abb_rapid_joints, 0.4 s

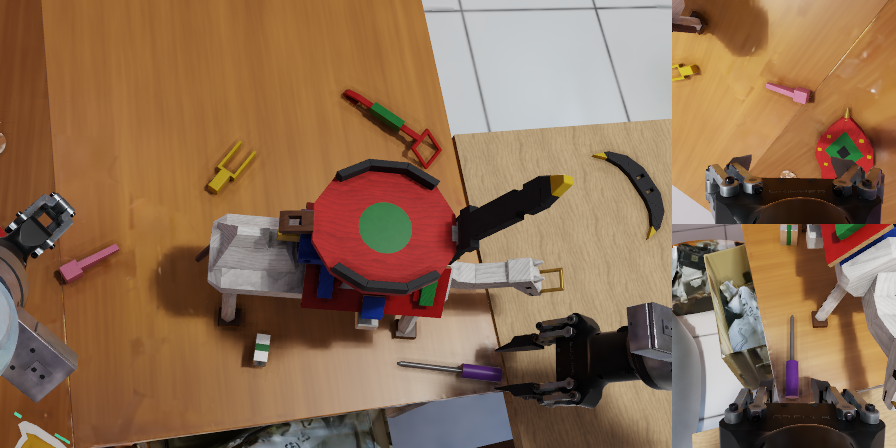R joints 7 36 -68 98 39 -26 -32, 420 -103 48, 7 49 -87, 99 -14 0, 40. L joints -18 -20 72 -95 37 -3 41, 561 401 114, 53 5 -85, -58 75 -31, 87. Camera 294 213 872, 34 -16 -93, -6 -99 14
T_ROB_R: MoveAbsJ [6.9,35.6,-68.0,97.7,39.0,-26.0,-32.2], vmax, fine, tool0;
T_ROB_R: g_MoveTo 40.4;
T_ROB_L: MoveAbsJ [-17.9,-20.0,71.5,-95.2,37.0,-3.0,41.0], vmax, fine, tool0;
T_ROB_L: g_MoveTo 86.9;

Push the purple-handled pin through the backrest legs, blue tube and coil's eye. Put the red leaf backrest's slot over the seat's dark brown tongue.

T_ROB_R: MoveAbsJ [6.9,35.5,-68.1,97.7,39.0,-26.2,-32.1], vmax, fine, tool0;
T_ROB_R: g_MoveTo 40.5;
T_ROB_L: MoveAbsJ [-12.3,-30.1,76.6,-84.1,50.9,10.2,45.6], vmax, fine, tool0;
T_ROB_L: g_MoveTo 87.5;
